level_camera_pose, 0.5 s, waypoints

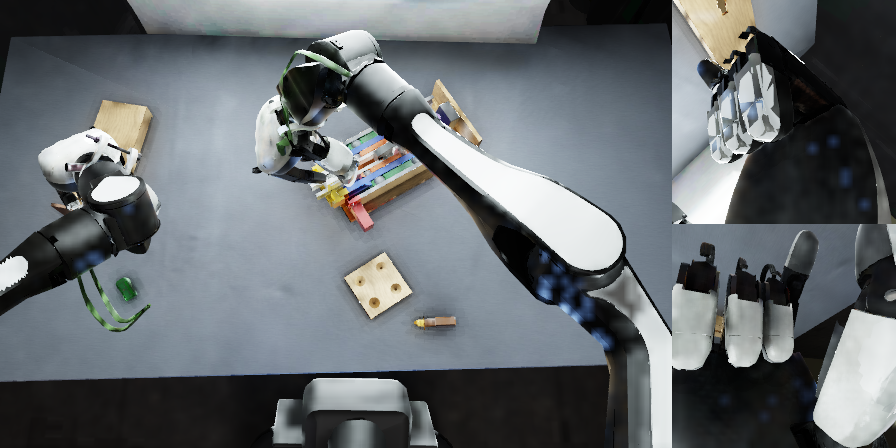R -19 741 297, 37 74 -55, 80 -56 -21, 31, tips 38 101 70, 40 45 76, 25 72 4, 39 72 -9, 55 69 -26. L -317 757 272, 35 91 23, -70 9 71, 60, tips 26 -113 72, 31 -30 74, 17 -69 6, 32 -69 -7, 46 -70 -20. Camera 867, -2 96 29, 100 2 0
R495685324537574445580444479031t500500500i500500500m500500500r500500500l500500500 L421689318535591523430509571060t500500500i500500500m500500500r500500500l500500500

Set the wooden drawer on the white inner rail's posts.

R510683325538575445581444480038i500501500 L412694329524591535413504549087t497491500i499509502
